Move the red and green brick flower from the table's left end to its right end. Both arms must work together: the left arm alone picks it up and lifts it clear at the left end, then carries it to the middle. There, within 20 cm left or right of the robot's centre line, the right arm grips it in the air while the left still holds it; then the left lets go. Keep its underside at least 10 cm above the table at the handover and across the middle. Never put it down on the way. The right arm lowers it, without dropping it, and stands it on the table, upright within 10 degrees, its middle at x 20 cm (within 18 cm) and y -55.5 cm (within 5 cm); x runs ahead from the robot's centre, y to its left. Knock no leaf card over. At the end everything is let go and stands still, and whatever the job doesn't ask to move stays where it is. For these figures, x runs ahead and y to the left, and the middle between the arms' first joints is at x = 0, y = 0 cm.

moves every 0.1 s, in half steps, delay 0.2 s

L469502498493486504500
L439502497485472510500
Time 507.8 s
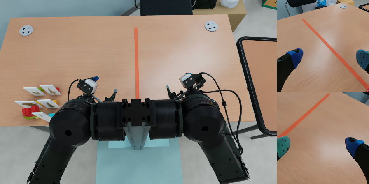C569 R540685333458545579583485553093e565646241 L465679326555530578582500442093e430645235

L425498499485466513500
L426496497485466513500
L425498496485464513500
L426496497485464513500
L426496497484466512500
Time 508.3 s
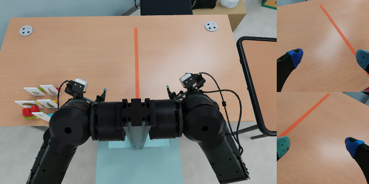C569 R540685333458545579583485553093e565646241 L448680324529547583594501466093e432641231

L426496497486466512500
L424496497485466513500
L425496496484466512500
L427494495486466512500
L428492496488466513500
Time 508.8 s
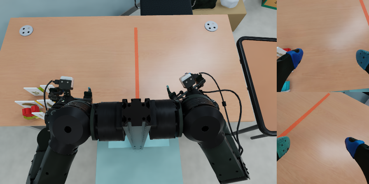C569 R540685333458545579583485553093e565646241 L431681322502562579600506493093e433640230

L428492493486466512500
L430490492488466510500
L429492488488464510500
L429494485487464509500
L428496481487464509500
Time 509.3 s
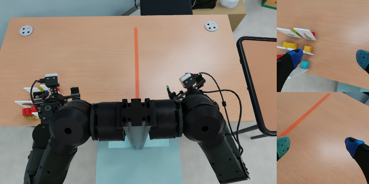C569 R540685333458545579583485553093e565646241 L414682318473572564596516522093e431642233

L428494478488466510500
L431500475488468508500
L432504474490470506500
L459502486495482504500
L465502488497486503500
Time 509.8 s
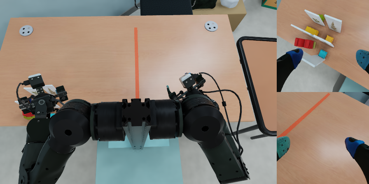C569 R540685333458545579583485553093e565646241 L396683311452578540584527547093e426644237

L460506484494484502500
L459508483494482502500
L475502493498490504500
L478500496498492504500
L476502494498492501500
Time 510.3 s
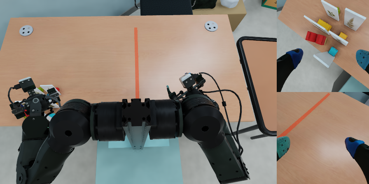C569 R540685333458545579583485553093e565646241 L389685307447579531578531554093e425644239

L478502493498492501500e504510507
L481500493498494501500e505512506
L483500496500494503500
L482502494500494503500
L485504495498494501500
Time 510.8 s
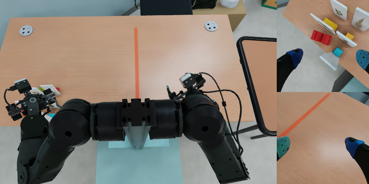C569 R540685333458545579583485553093e565646241 L384686305445579526575533558093e425645240

L486502496
L492498499
L494496502
L495496504
L495496504
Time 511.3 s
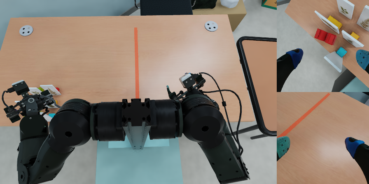C569 R540685333458545579583485553093e565646241 L383687303444580523573533560093e424645241

L495496504
L495496504
L497496503
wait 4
L487514500491504487494
L477530501484508472494
L469534498481510469500
L469534495483510468500
L469536495481510466500
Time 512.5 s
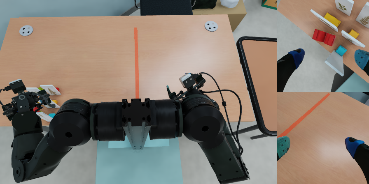C569 R540685333458545579583485553093e565646241 L379691305458589519581526552087e420644246

L469536495480510467500
L481524493486504481500
L483522493488504484500
L489526496489508478500e474476541
L482522494487506479500e477474547
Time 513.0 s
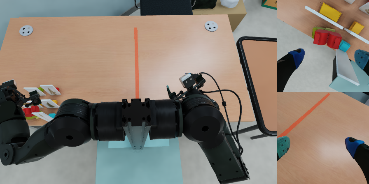C569 R540685333458545579583485553093e565646241 L373697305482598511589512543087e412640256

L486514493491504489500
L495514494493500492500
L500516497495502491500
L496516498495502491500
L496514498495502491500
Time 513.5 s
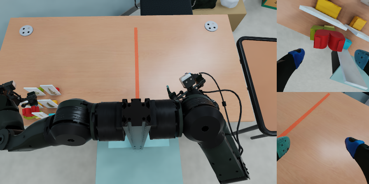C569 R540685333458545579583485553093e565646241 L370701304493600505592505540087e409637264

L495514497496502493500
L497514497496502493500
L500510497496502495500
L506508498
L506506498
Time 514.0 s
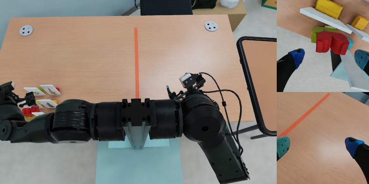C569 R540685333458545579583485553093e565646241 L368703304497600503592501538087e409638270

L506506498
L506506498
L506506495
L505504496
hold
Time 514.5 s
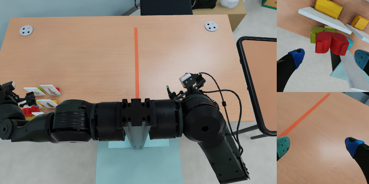C569 R540685333458545579583485553093e565646241 L369703304498600502592501538087e409638271

hold
hold
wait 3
L506510498
L512520495
L510530496
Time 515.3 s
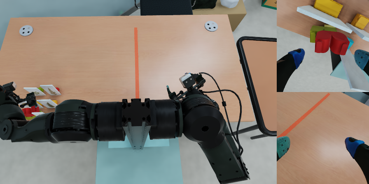C569 R540685333458545579583485553093e565646241 L369704304498600501593501537087e409639271

L502534499
L497528500
L498520501
L497508503501498502460
L497502500500498500460
